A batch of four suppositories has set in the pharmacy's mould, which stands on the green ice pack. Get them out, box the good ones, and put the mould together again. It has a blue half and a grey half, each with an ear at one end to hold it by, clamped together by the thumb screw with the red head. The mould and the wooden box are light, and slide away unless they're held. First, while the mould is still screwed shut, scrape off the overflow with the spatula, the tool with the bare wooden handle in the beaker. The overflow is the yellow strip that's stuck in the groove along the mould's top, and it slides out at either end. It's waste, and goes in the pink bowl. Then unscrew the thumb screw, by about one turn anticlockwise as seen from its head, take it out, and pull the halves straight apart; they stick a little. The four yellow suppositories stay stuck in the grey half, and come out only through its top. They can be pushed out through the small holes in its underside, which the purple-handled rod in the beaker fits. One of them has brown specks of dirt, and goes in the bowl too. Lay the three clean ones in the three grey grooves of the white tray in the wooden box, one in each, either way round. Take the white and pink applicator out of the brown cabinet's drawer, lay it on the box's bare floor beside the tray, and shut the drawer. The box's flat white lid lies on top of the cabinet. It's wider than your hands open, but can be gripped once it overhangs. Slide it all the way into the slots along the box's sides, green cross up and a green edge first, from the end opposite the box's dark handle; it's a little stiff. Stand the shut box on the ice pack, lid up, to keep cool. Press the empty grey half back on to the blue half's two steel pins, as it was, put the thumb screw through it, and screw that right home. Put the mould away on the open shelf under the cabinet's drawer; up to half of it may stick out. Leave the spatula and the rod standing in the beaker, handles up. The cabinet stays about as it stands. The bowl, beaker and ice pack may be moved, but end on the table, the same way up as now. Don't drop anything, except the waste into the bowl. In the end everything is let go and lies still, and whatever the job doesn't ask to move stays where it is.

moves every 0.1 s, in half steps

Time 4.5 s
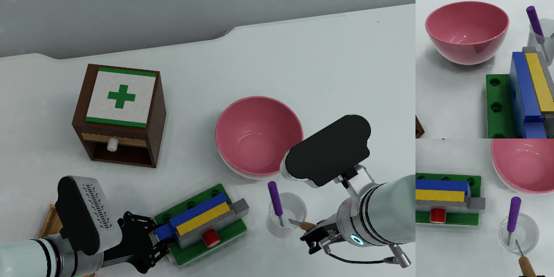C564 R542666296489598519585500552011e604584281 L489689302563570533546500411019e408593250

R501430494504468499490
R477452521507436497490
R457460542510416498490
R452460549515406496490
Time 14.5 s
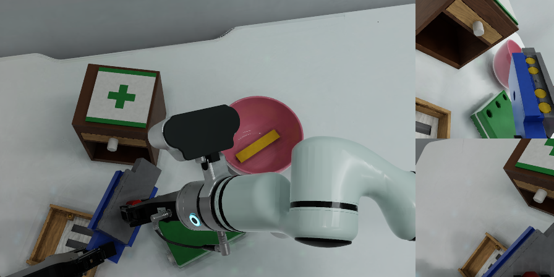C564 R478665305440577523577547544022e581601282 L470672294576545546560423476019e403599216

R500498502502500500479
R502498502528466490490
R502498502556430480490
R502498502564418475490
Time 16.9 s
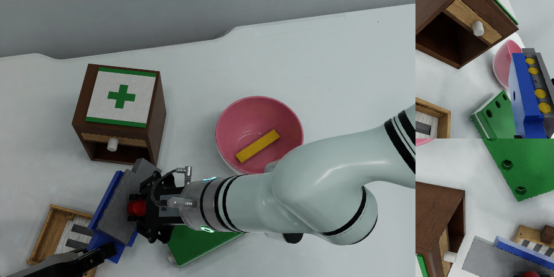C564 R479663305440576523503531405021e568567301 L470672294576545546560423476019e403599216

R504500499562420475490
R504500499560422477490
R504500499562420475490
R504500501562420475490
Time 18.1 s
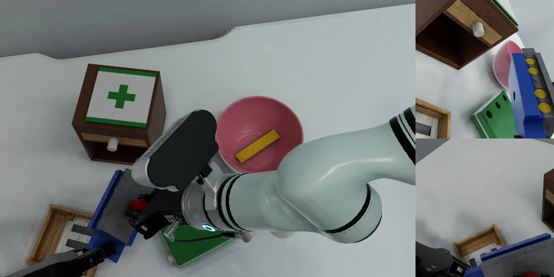C564 R480662304440577522556520581022e570565301 L470672294576545546559423476019e403599216

R539450484507494497490
R536454491481524505490
R522468499462548510490e546500493
R513482506451566515490e544528488
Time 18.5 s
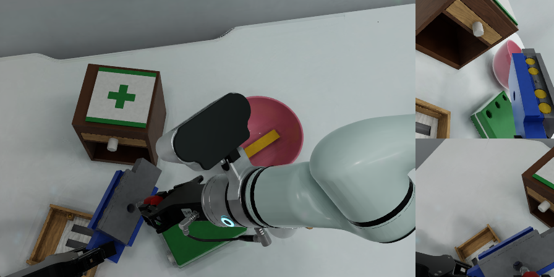C564 R486655303441578522571535562022e577562300 L470672294576545546559423476019e403599216

R508490501443576518490
R506494503440578519490
R504492501440578519490
R507496505441580515490
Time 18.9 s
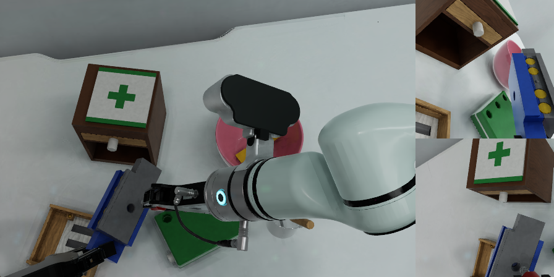C564 R488653303444580521581558494022e583569298 L470672294576545546559423476019e403599216

R507496507443580514490
R507500507446580512490
R511502508446580510490
R513508510446580508490e494518497
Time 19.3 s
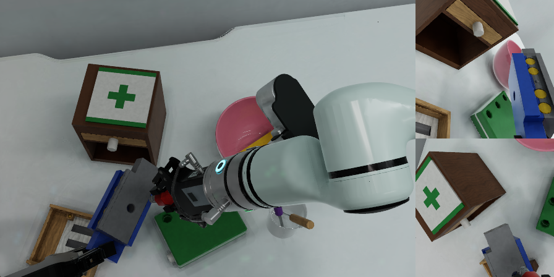C564 R490653305449584520551548429022e584576296 L470672294576545546559423476019e403599216

R512512512448580506490e490514499
R514516514451580503490
R514518514453582501490
R518524517456582499490
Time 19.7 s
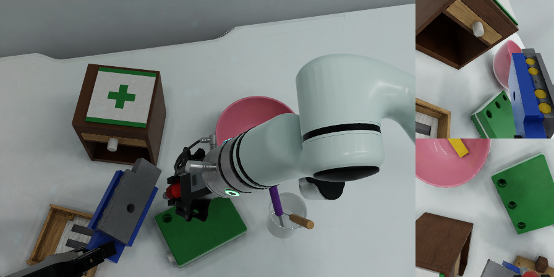C564 R493657308459590516496516401022e580580296 L470672294576545546559423476019e403599216

R520526517456582497490
R523532520459582492490e465508505
R523536520463580488490e456504508
R523536522468580485490
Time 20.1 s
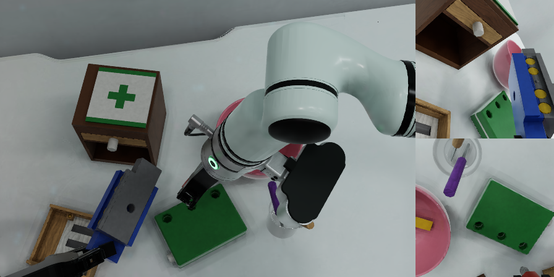C564 R499664312473596510439491421022e573582296 L470672294576545546559423476019e403599216

R523538522470582485490
R521536521474582484490
R523536522476584482490
R518530517482588485490
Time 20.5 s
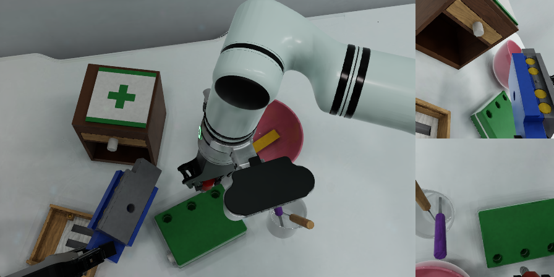C564 R504672317489599504403490476022e563585296 L470672294576545546559423476019e403599216

R516526515486590486490
R512542512490554486490
R512558512494522487490
R507538505497508491490
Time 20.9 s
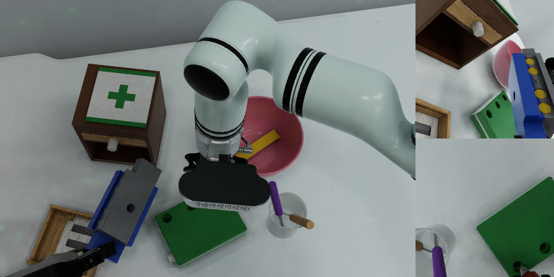C564 R507681320499600500401499511022e553586294 L470672294576545546559423476019e403599216

R502512500
hold
hold
hold
R498508502504498501490
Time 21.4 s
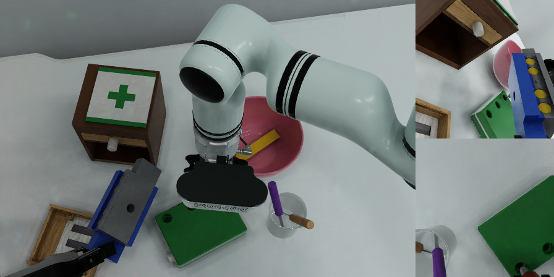C564 R507681320500600501401500511022e552587293 L470672294576545546559423476019e403599216

R500518502506498501490
R500534498
R500546498
R500536498
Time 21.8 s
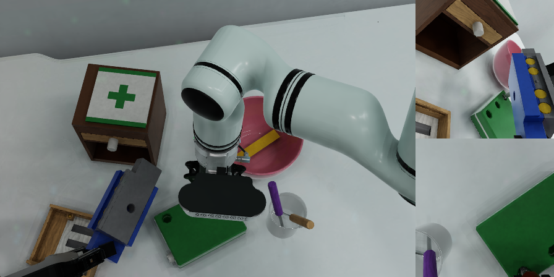C564 R507688320499600503401499510022e551590292 L470672294576545546559423476019e403599216

R501522496
R502510498500500500514
R502504498500500500510
R502502500500500500509
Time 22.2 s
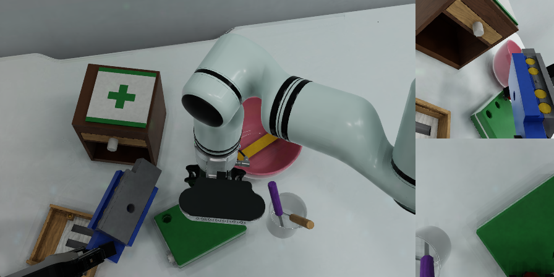C564 R507690320499600502401499510031e550590291 L470672294576545546559423476019e403599216

hold
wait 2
R500476498
R500450498
R507440495497512510500
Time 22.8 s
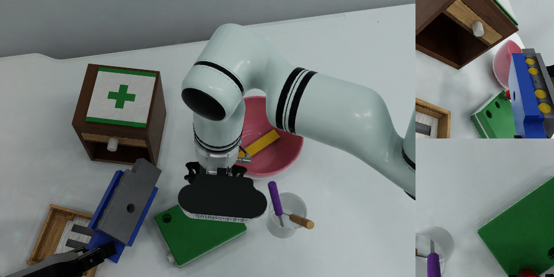C564 R507684319498600502401498512031e554589292 L470672294576545546559423476019e403599216

R511444492491524519500
R524454485484538526500
R527460480477550531500
R532462478473552530500e604506483 L516496500519518521490
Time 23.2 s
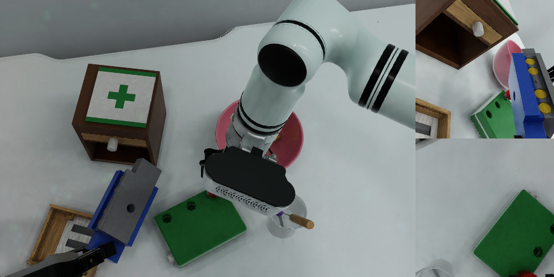C564 R511675315478597492410483541031e572590292 L470672294576546546561426473019e403599216

R530462478471550530500e595506476 L532492501538536542490
R527460480468548527500 L542484504545546547490
R530462478464548527500 L536488503543546547490
R530462478462546527500 L534488505544550545490
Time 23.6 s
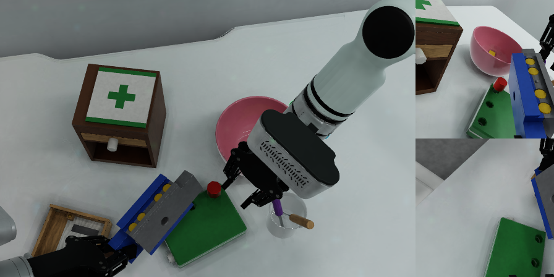C564 R515666310455587481434481572031e587592287 L478671293572558538565461436019e399593223

R534464479458546524500 L536486505542554543490
R531462480454544521500 L535486509542556543490
R529462480452540521500 L537484510542558541490
R518476489472524512500 L523488510527534524490
